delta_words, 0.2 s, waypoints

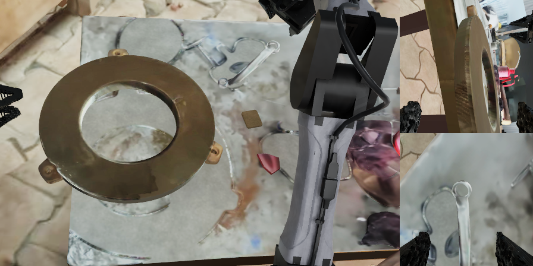R 253 600 673, 13 95 30, 73 11 -67, 55. L -246 688 482, 87 19 46, 29 -94 -15, 79. Camera 719, 12 83 54, 99 -14 0

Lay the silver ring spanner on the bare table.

R right 0 open 1 L right 8 down 17 near 30 tipnear 7 cw 1 tipright 3 open 1
